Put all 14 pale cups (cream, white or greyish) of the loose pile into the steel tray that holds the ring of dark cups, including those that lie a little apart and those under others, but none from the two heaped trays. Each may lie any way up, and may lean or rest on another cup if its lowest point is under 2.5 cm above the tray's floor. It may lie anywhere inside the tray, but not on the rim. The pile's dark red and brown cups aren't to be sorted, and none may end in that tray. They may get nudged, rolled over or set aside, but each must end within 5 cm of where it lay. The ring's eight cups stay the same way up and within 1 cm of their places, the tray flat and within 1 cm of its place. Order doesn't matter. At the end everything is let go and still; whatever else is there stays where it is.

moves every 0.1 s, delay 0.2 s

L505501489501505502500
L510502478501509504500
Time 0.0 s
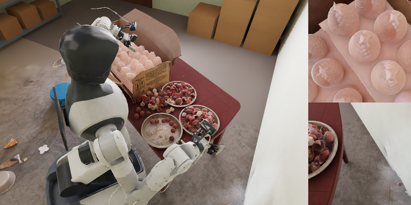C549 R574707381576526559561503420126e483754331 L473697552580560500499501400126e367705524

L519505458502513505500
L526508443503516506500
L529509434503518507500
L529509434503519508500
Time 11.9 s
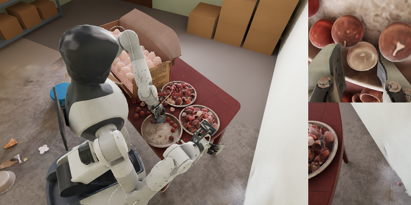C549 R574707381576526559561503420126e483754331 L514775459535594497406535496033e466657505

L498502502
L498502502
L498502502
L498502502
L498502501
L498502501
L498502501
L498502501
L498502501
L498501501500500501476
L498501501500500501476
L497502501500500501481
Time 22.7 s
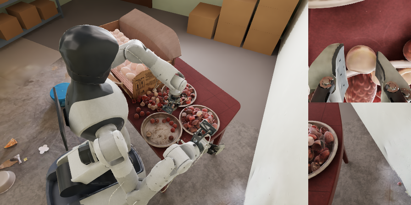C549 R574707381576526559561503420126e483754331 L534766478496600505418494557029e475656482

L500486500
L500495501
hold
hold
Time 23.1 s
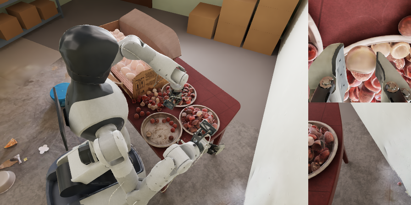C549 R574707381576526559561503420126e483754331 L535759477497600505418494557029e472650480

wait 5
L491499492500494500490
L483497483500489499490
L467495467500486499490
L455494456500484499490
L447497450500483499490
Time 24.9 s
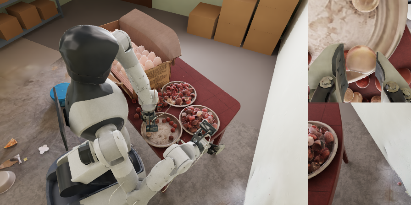C549 R574707381576526559561503420126e483754331 L492764436501600502401501489028e460634461

L495517496500499501505
L500508499e510511513
L501502500e507507515
L500500496
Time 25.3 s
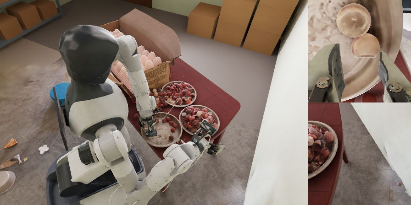C549 R574707381576526559561503420126e483754331 L490772435500600502401500484034e466640464

L501500498
hold
hold
hold
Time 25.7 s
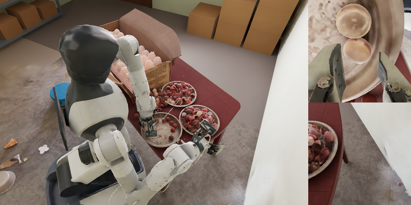C549 R574707381576526559561503420126e483754331 L490772434500600500401500483033e466640468

L500488501
L500476503
L495467525502500500500e481479531
L490464546505500499500e473474540
L485478560509500499500
L483491570512501498500
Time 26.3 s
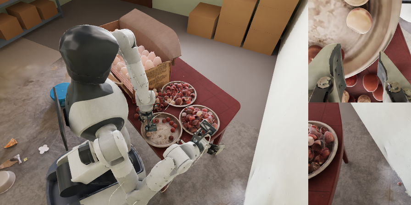C549 R574707381576526559561503420126e483754331 L489760444500600504401501483033e460634475

L481499572514501498500
L483501569514500498500
L486503551512500499500e495499510
L490503535510500499500e501502506
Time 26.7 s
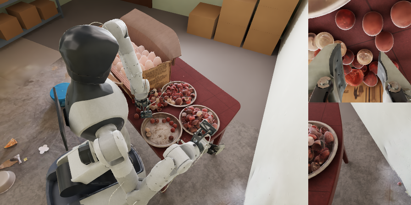C549 R574707381576526559561503420126e483754331 L483758472505597523401508487033e453628482

L493503515505500500500
L496502505
L498501501
hold
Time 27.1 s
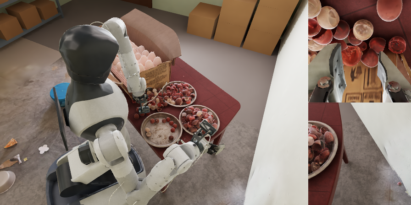C549 R574707381576526559561503420126e483754331 L481759480506595531401510488033e453628484

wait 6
L500506505
L500512511
L499520515
L500525518
L499526515
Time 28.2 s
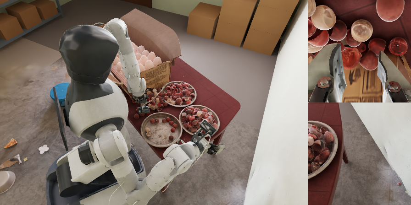C549 R574707381576526559561503420126e483754331 L481763484506595531401510488033e456631485

L500524512
L500519507
L501516505
L501511503e507511507
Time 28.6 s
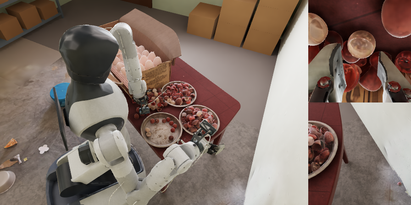C549 R574707381576526559561503420126e483754331 L480772490505595532401510487033e461637487

L501507502e504508507
L501504500500500500476
L500503500500500500476
L498502500499500501481
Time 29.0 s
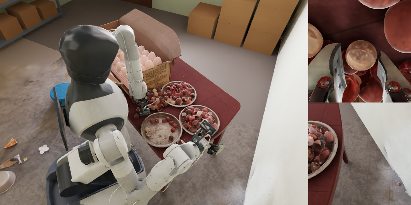C549 R574707381576526559561503420126e483754331 L481775490506595532401511488029e464640488

L498502500499500501481
L498502500500500501481
L498502500
L498502500
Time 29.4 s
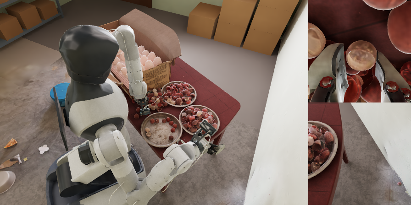C549 R574707381576526559561503420126e483754331 L481775490506595532401510488029e464640488

L498502500
L498502500
L498502500
L498502500
L498502500
L498502500
L498502500
L498502500
L498496497
L497489495
L498473490
L499460486
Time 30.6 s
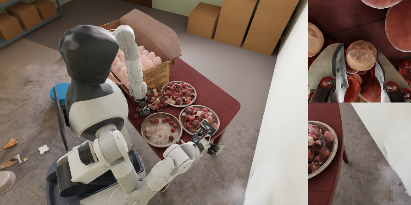C549 R574707381576526559561503420126e483754331 L480773490505595532401509487029e461638488

L502463486
L502472489e477483505
L502486494e488492507
L502496496
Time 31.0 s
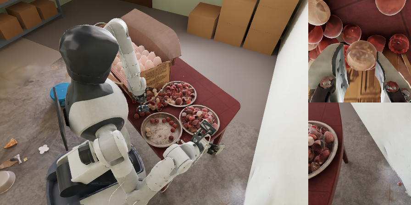C549 R574707381576526559561503420126e483754331 L479760486505594533401509487029e454630487

hold
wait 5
L503498490498497500490
L505497480496494499490
L513496461494492498490
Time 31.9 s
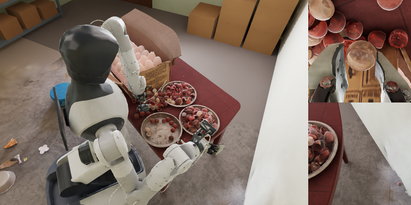C549 R574707381576526559561503420126e483754331 L480758483504595531402509485029e452629488

L517495445493490499490
L521497436493490499490
L522500434493489498490e524518487
L521502433492488498490e525521488
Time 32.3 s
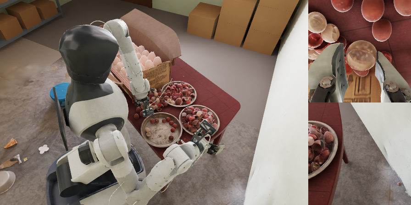C549 R574707381576526559561503420126e483754331 L485757464501597523405508469029e456632484

L520503431490488499490
L520502434491488499490
L519502436492488499490
L516511447493489499490
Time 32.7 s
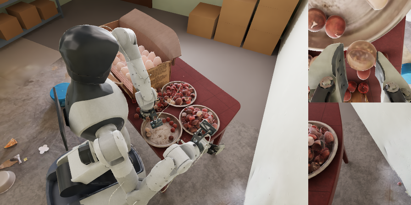C549 R574707381576526559561503420126e483754331 L493757437499599511413505451029e465640477

L513520457493490499490e522534492
L507527475495492499490e521535502
L501529486495494500490
L499522494498497501514
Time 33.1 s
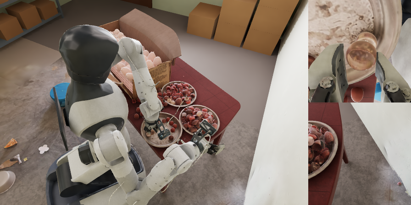C549 R574707381576526559561503420126e483754331 L498764420500600502422501438029e472649472

L500515500500499501505
L501508501e504510504
L500503501e503507505
hold
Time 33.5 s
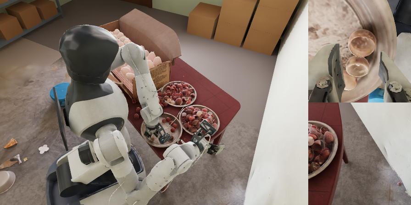C549 R574707381576526559561503420126e483754331 L498771418499600500423499436034e476656472

hold
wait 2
L501489503
L501477505
L505470525
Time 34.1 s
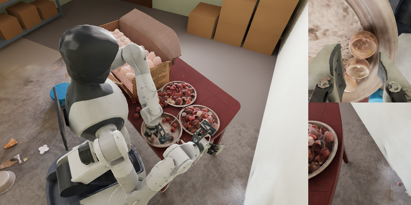C549 R574707381576526559561503420126e483754331 L498769419499600500423499436033e475655476

L507469546
L510480564501493500500e480486551
L510493571501487501500e481495551
L508500572501482503500
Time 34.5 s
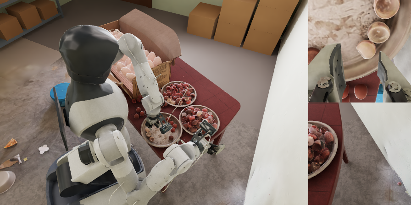C549 R574707381576526559561503420126e483754331 L501758435500600500425500434033e469649488

L508499573502480503500
L509498572502477503500
L510498573501475503500
L510499573501475503500e480508533
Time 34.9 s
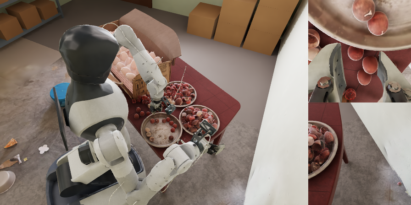C549 R574707381576526559561503420126e483754331 L504758464495600501446498416033e461648505

L510499573502475503500
L510500570502476503504
L510500568501477503500
L507500551501481502500
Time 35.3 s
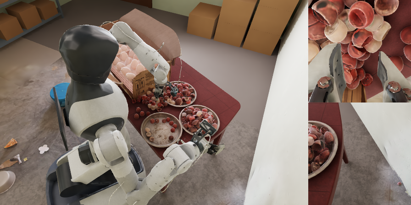C549 R574707381576526559561503420126e483754331 L508757493490600501479498402034e454651516

L505501535501484501500
L502501516500492501500
L501501507
hold
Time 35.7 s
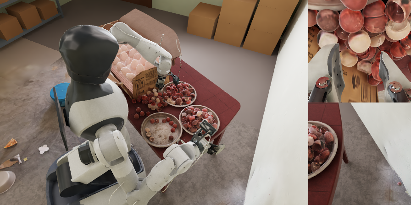C549 R574707381576526559561503420126e483754331 L510757508488599499500499400037e452654519

hold
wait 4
L492505498
L485510497
L483518498
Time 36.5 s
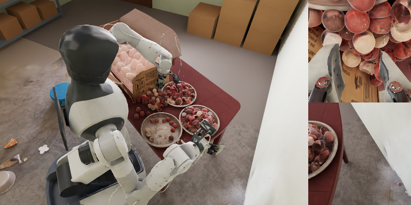C549 R574707381576526559561503420126e483754331 L509758508488599499500499400037e452654520

L486522499
L490522499
L495519500
L498513500
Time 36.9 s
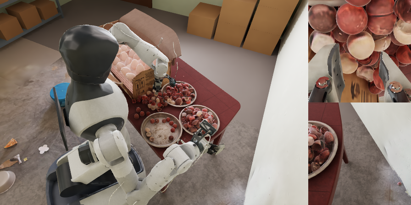C549 R574707381576526559561503420126e483754331 L504765507488599498500498400037e451656522

L499509500
L500504501501500500473
L500502501501500500473
L500501498500500500480
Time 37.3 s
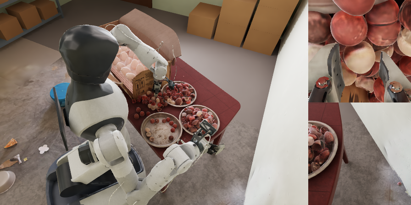C549 R574707381576526559561503420126e483754331 L503769508487599499501499400030e452658522

L500501498500500500480
L500501498500500500480
hold
hold
